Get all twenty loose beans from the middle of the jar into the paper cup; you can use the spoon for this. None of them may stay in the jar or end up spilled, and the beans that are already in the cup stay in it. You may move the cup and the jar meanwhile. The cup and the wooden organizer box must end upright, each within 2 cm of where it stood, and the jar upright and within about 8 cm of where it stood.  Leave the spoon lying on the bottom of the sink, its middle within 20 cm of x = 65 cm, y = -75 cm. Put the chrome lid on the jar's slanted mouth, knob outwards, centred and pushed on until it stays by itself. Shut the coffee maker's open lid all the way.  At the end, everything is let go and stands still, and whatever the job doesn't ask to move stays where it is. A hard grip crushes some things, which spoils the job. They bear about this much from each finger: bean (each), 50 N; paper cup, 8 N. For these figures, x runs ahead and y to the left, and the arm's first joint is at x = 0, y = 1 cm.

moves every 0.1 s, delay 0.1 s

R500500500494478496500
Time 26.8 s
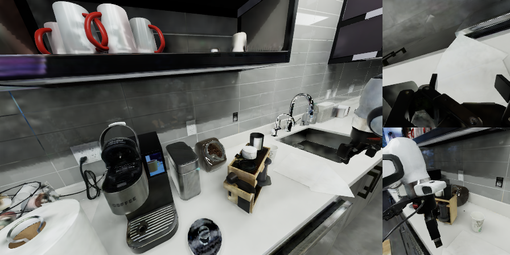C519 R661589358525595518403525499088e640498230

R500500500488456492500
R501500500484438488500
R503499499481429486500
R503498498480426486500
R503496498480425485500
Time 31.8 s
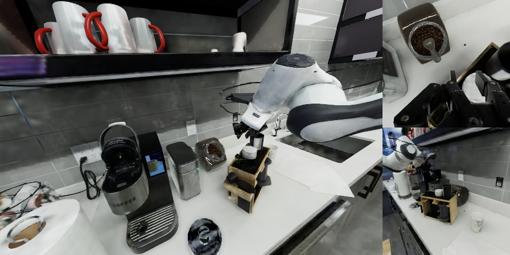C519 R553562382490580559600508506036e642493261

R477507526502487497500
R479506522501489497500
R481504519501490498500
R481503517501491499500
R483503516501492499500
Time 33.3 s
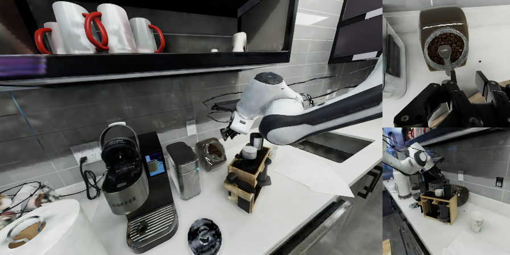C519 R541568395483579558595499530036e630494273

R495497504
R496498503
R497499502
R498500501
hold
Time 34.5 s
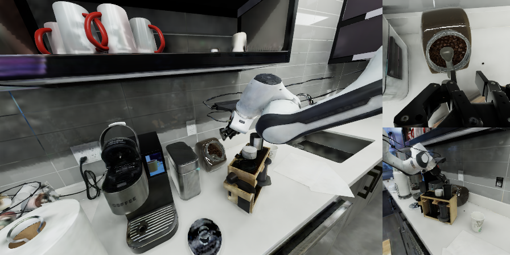C519 R540570398480580557595501532036e628495276

R504531530496501502500
R503526526497501501500
R504527529497501501500
R504529531497501501500
R504524526497500501500
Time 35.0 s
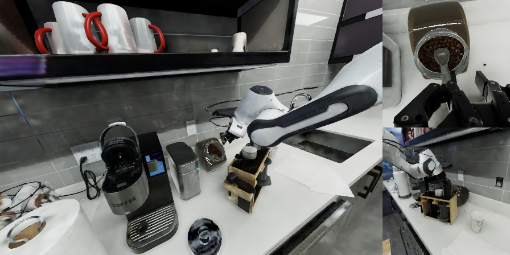C519 R542581407479582553595505531036e622497283

R503527527497500501500
R502527525
R499522520498500501500
R497522516
R496520513
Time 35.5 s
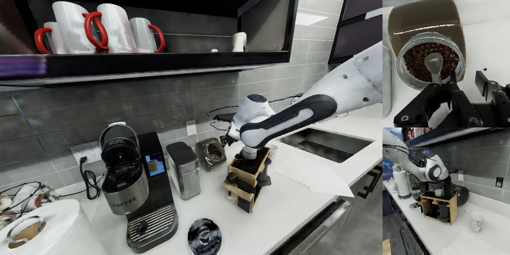C519 R544591415478584550595507530036e616501290

R495518511e500509519
R496513508e503507516
R498511507
R499508507
R498508505
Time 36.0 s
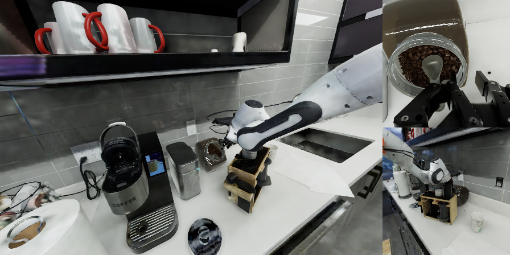C519 R542597419477584549595508531036e614504295

R497509504
R497510505e505505512
R498510505e507505513
R500507505
R501503504
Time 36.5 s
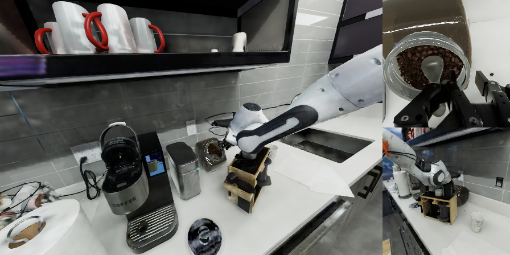C519 R541600420477584549595508531036e614506298

R500501502
hold
hold
hold
hold
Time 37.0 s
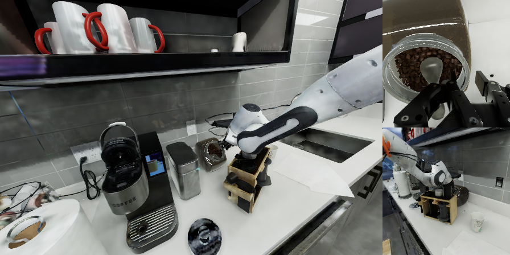C519 R541600421477584549595508531036e615506299

hold
hold
hold
hold
hold
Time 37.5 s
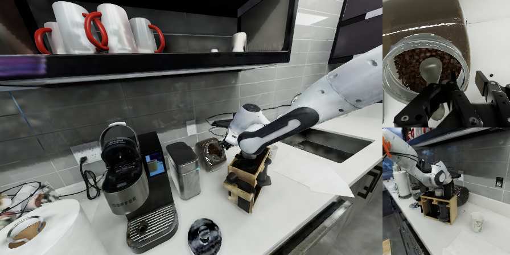C519 R541600421477584550595508530036e615506299

R501500500499500500486
R502500500499500500486
R502500500499500500467
R501500500499500500476
R500500499499500500478
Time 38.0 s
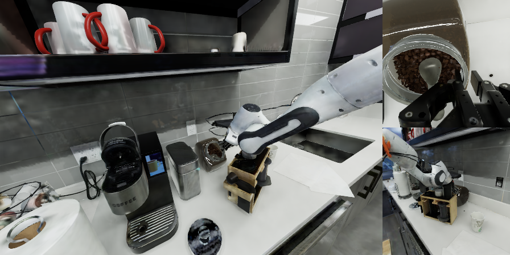C519 R542600421477584550595508530018e616506300

R500500499499500500486
R501500499499500500494
R502500500499500500494
R502500500499500500494
hold
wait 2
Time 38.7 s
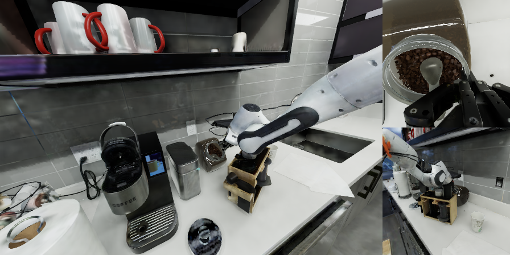C519 R541600421477584549595508530006e616506300

hold
R501500498500503500494
R500500496500505500494
R498500492500509500494
R497500488500513499494
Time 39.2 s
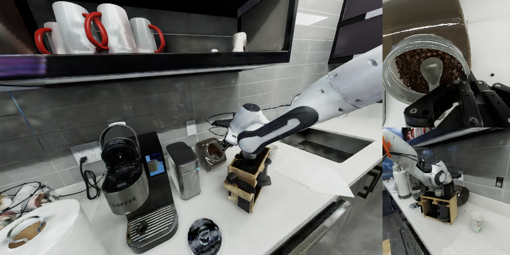C519 R541600421477584549595509529006e615506299

R496500485501516499494
R495500483501517499494
R495500482501517499494
R494500482501517500494
R494500484501517500494
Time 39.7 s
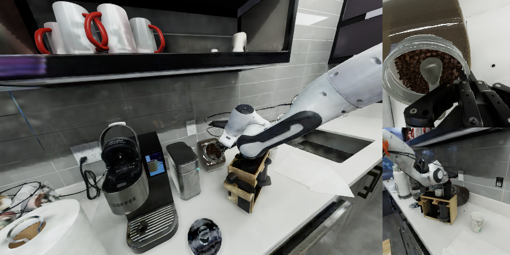C519 R539600417486584552599509512006e612506297

R495500485501516500494
R496500489501513499493
R497500491502512499493
R497500492502512499493e497500498
R496500493503511499493e496501498
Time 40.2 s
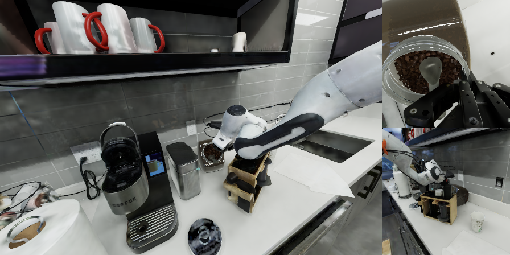C519 R537600412495585552600509496007e610505294

R495500494503511499493
R495500495503510500493
R495500496503508500493
R496500498503505499493
R497500500503503499493
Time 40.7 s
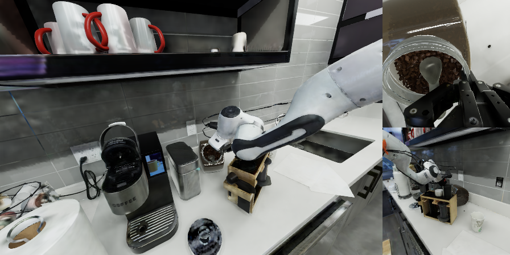C519 R536600410501585552599508485007e609505294

R497500500503502499493
R497500501503501499493
R497500501503501499493
R497500501
R498500501
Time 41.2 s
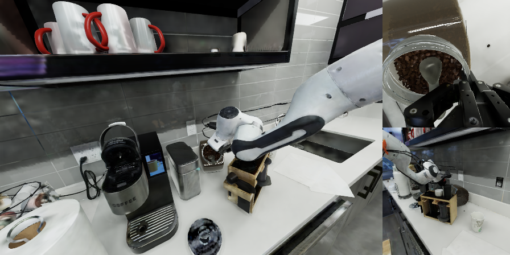C519 R536600410502585553598508484007e609506294

R498500501
R498500502
R498500502
R498500502
R498500502
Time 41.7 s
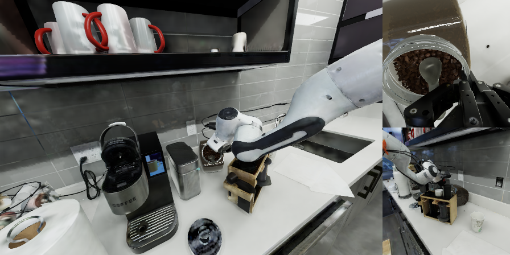C519 R536600410503584554598507483007e608506293

R497500501500501501493
R496500500500503501493
R495500499500505501493
R494500498500506501493
R495500499500505500493
R497500500500503500493
R499500502500502500521
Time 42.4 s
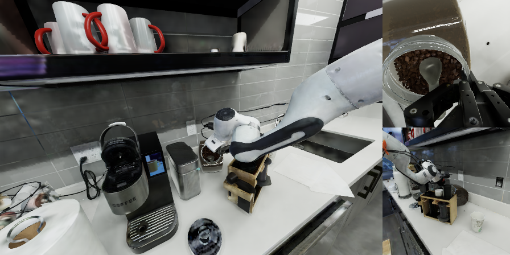C519 R534600408505584554597508479007e607506293

R500500502500501500521
R500500502500501500521
R500500500500500500512
hold
R501499497
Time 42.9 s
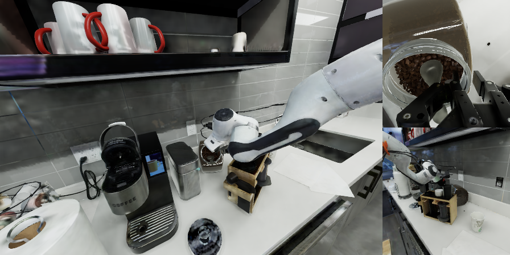C519 R534601410506584554597509477028e606507294

R501499497
R501499497
R501499497
R502499498
R502499498
R502499498
R501489493500499499515
R500478488500499499515
R492474481503495497512
R486474476505490496500
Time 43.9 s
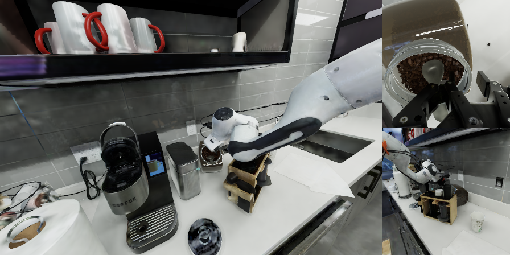C519 R533598409505583555597509478042e607506293

R488483478504491496500
R488491478504490496500
R489496481505491496500
R489497483505491496500
R491499486504493498500
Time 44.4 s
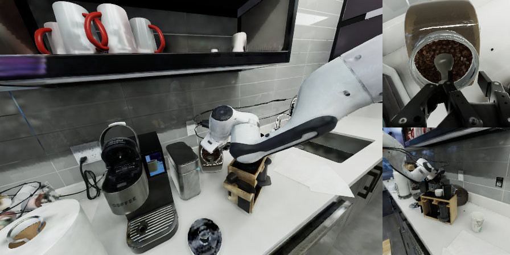C519 R527592403503578562599504490043e608504289

R491499487503493499500
R492498489503494500500
R492498489503494500500
R492498489502494500500
R491498489502494501500
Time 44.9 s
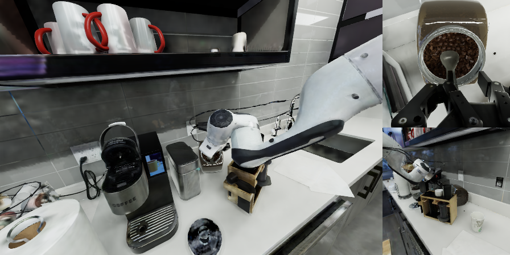C519 R524591400502575566600500497043e608503287

R491498489502494501500
R493499490502495501500
R495500491501496501500
R497501493500497502500
R498501494
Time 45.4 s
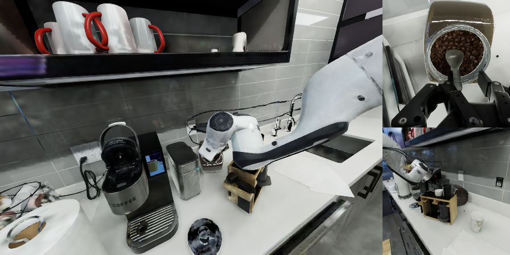C519 R521590398500573568600498502043e608503286

R499500495
R500500495
R500500496
R501500498
hold
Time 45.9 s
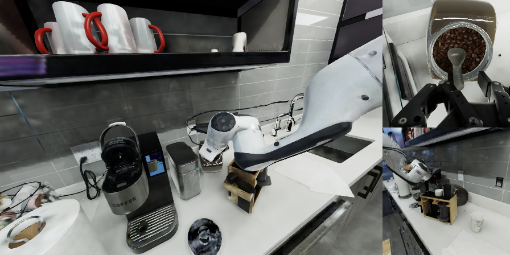C519 R521590397498573568600499504043e609502286

hold
R501501502
hold
hold
hold
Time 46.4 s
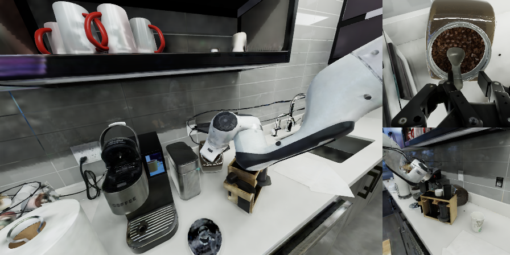C519 R522590397497573568600500504043e610502286

hold
hold
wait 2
R499510501
R498521500501501500500
R496531500
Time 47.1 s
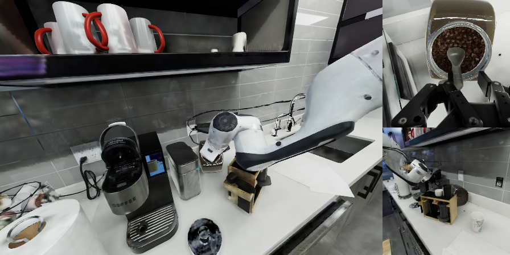C519 R522591397497573568600500504043e609502286

R495536500501500500500
R494530501
R495525502
R496520504
R497517505
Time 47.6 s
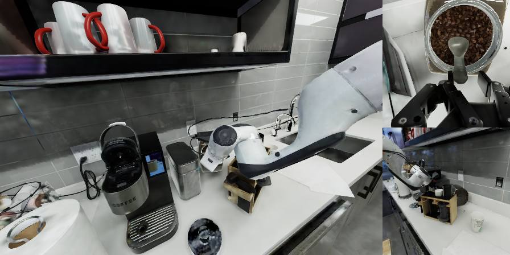C519 R521601395497573569600500504043e606504288

R497515505
R497514506
R497512507
R497512508
R497511508
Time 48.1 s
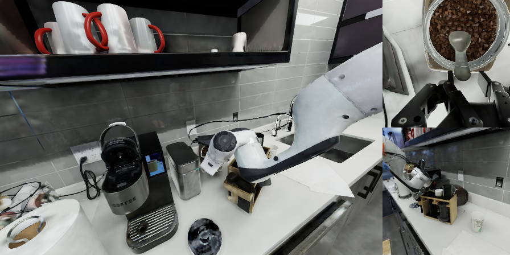C519 R521605395497573568600500504043e605505289

R497510508
R496507508
R496505508
R496502508
R496501508
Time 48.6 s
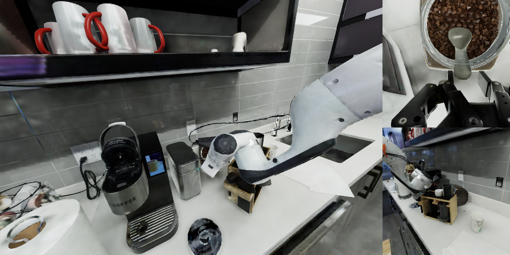C519 R521608396497573568600500504043e604506290

R496501508
R496501507
R495501507
R495501505
R496501502
R497500500
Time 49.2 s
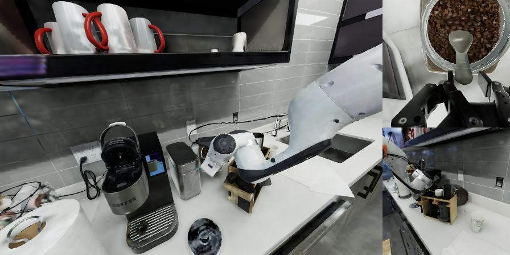C519 R521608398497573569600500504043e603507291

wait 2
R502499499
R502499499
R502500499
R502500499
R502500499
R502500499
R501500498
R501500498
R501500498
R501500498
R501500498
R501500498
R501500498
R501500498500500499460
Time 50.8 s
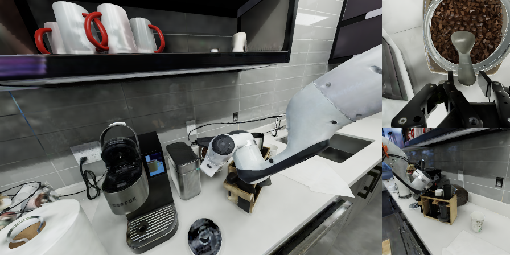C519 R520608398497572569600500504043e602507291

R501500499500500499460
R502500499500500500460
R502499500501500500470
R502499500501501500472
R502499500501500499472
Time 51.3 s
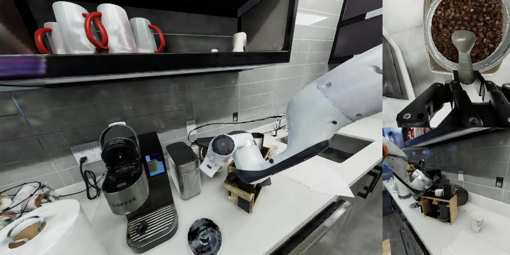C519 R520609398497572569600500504028e602507291

R502499500500500499472
R502499500
R502499500
R502499500
R502499500
R501490499497501500490
R500481498493501500490
R499474498486502500490
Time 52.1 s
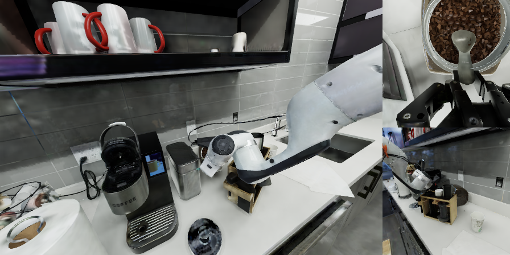C519 R520608398498572569600500503028e602507291

R497469499482503500490
R495469502479504501490
R493473505478504502490
R491479508478505503490
R490484510478505504490
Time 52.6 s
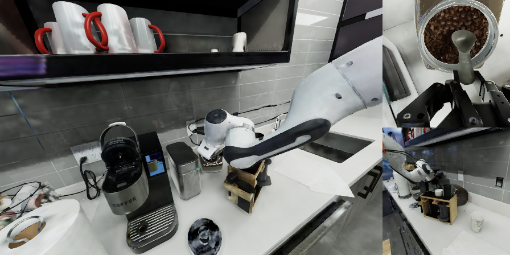C519 R523598396503586551600498496028e606505290

R489488512478506504490
R487492514477506505490
R486496516478506505490
R485499517479506506490
R487507516485505505490
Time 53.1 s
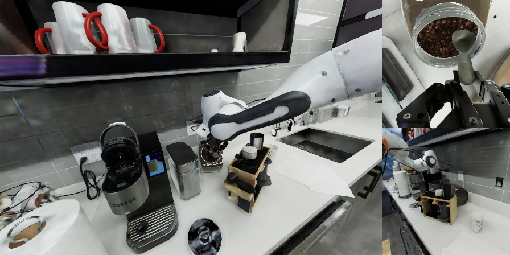C519 R524591396505596527599498486028e605508295

R489512514490503504490
R491516511494501503490
R492517508495500503490
R493515507496500503490
R493512507496500503490
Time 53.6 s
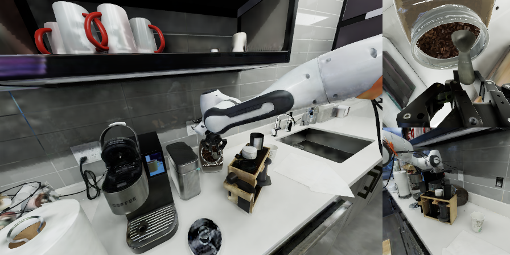C519 R524593398506598518598498482028e602512300

R493510507497500503490
R493508507497500504490
R493508507497500504490
R493508507497500504490
R493508507497500504490
R493507507498500503490
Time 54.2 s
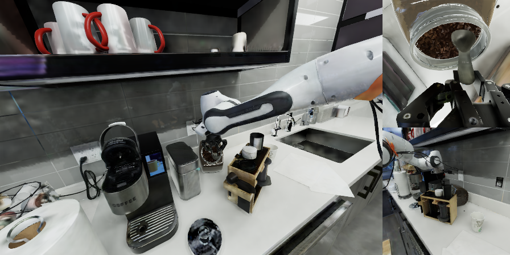C519 R524594398505598517598498482028e602513300

R492504506
R492501504
R493498502
R496497501
R499497500
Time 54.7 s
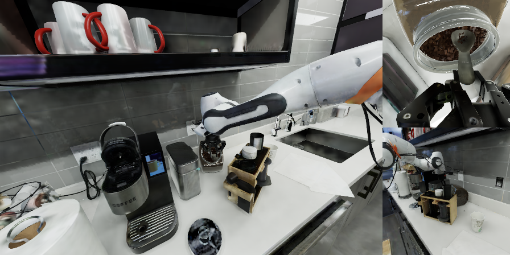C519 R522596400503599515598500482028e601515303

R501498500
R502500499
R502500499
R502500499
R502500499
R502500499
R502500499
R502500499
R502500499
R502500499
R502500499
R502500499
R502500499
R502500499
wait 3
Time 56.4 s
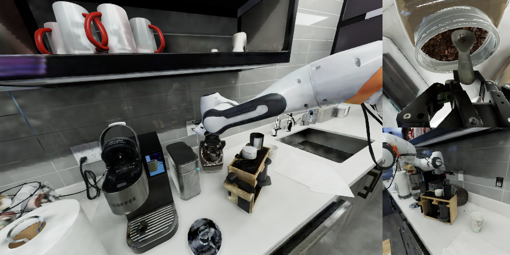C519 R522596400503599515598500482028e601515303

R500498499
hold
hold
hold
hold
hold
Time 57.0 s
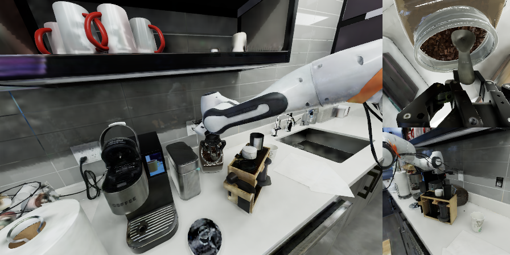C519 R522596399503599515598500482028e602514302

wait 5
R501504502499499502490
R501508502498499505490
R501508504498499505490
R502506505498499504490
R502503506
R501501507500500502490
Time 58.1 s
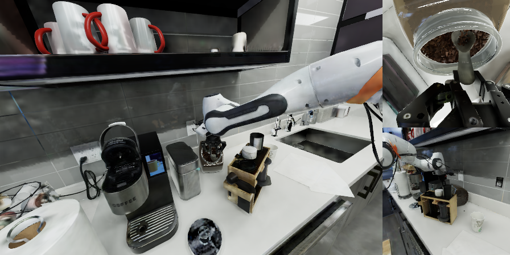C519 R523598401500599515598502483028e602514302

R500502508501500501490
R499503509502500501490
R499504509503500500490
R498505510503500499490
R498505511504500499490
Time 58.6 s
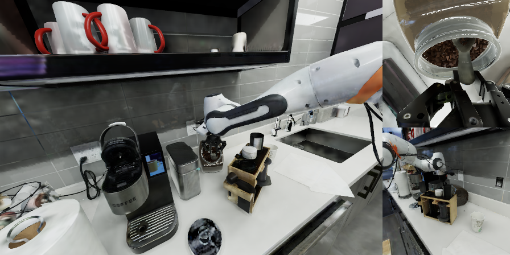C519 R523597403499598517598504483028e602514303

R498505512505500498490
R498506513505500498490
R497507513505500498490
R497507514505501498490
R497507514505501498490
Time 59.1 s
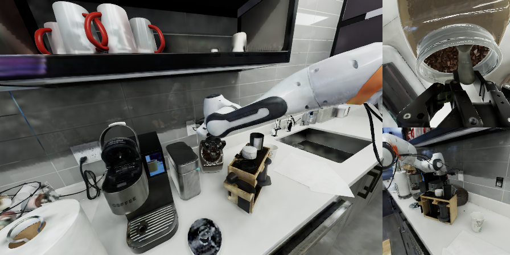C519 R523598405499598522599504485028e602514303

R498507514505502498490
R498506514505502498490
R498506514506502498490
R498506514506502498490
R498505512506502498490
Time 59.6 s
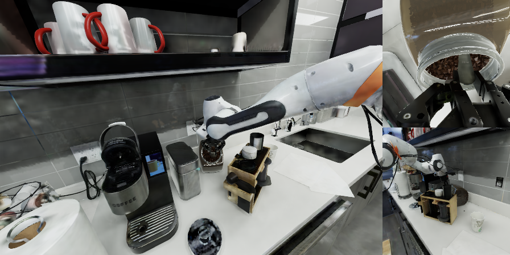C519 R523598409500596527599504485028e601515303

R498505510506502498490
R497501506507502498490
R497497503509502498490
R494489496509502498490
R493482490508502498490
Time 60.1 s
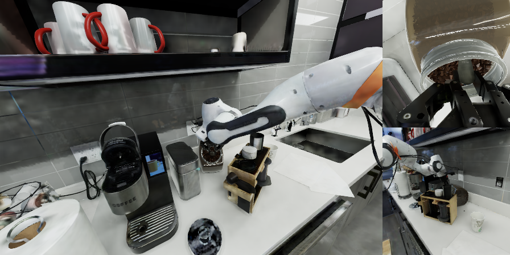C519 R522599411502594534599503486028e600515302

R494479475509499499490
R497480464510496499490
R501487468508497499490
R505490462508497498490
R506490460510496498490
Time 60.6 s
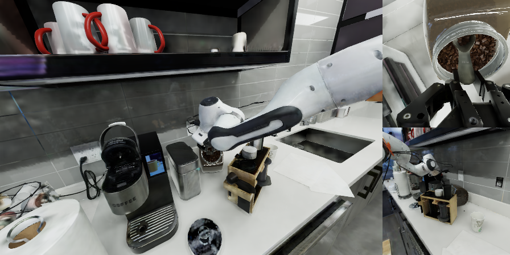C519 R517593402501590543600503491028e602509295

R506492469509497499490
R505491466510498499490
R506489468511500499490
R505488470512501500490
R504490478509501500490
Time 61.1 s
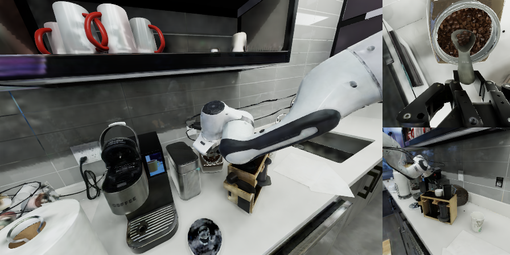C519 R518591390501585553600501496028e607503287

R504490482509501501490
R504490487508502501490
R503490489508502501490
R502490490507502501490
R501490492507501501490
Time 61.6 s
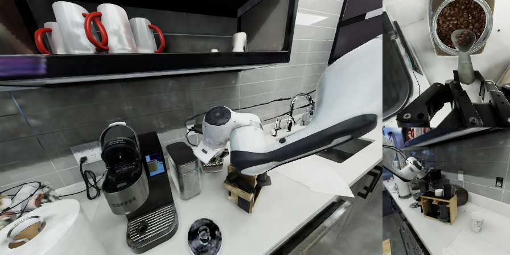C519 R518590382501580560600501496028e611500281

R501490493507501500490
R501490494507502500490
R501490494507502500490
R502490496506502500490
R502490499505502500490
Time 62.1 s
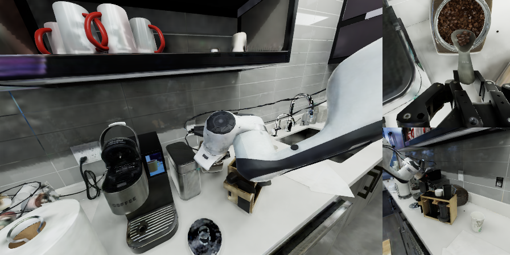C519 R518589378501577564600502497028e613499279

R503490502504503500490
R503490504503503500490
R502491504503503500490
R502491504503503500490
R502492504503502500490
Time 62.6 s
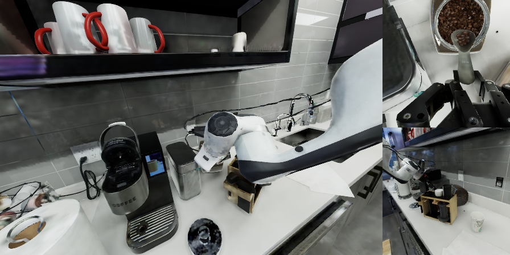C519 R518588377500576565600502497028e614498279

R501494503
R500496502
R499498501
hold
R498500500
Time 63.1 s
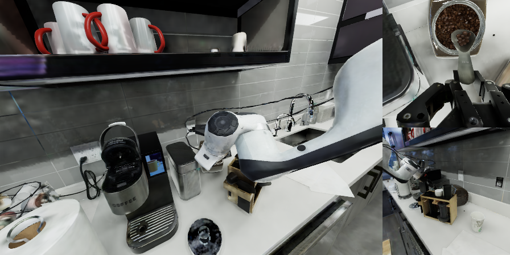C519 R519586378501574567600502495028e614498278

R498500501
R498500501
R499500502
R499500502
hold
R499501501
R499502501
R499502501
R499502501
R499502501
R499502501
R499502501
hold
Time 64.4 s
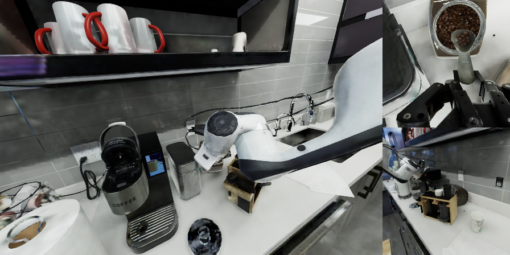C519 R519586378501574567600502495028e614498278

hold
hold
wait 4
R509481505
R518461511499501500490
R528444515
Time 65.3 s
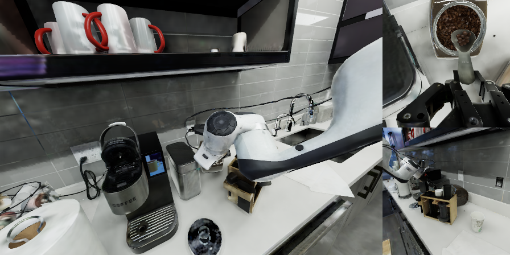C519 R519585379502574567600502495028e614498278

R535434514498501501490
R543436514497501502490
R549443515496501502490
R551459515496501502490
R549472514496501502490
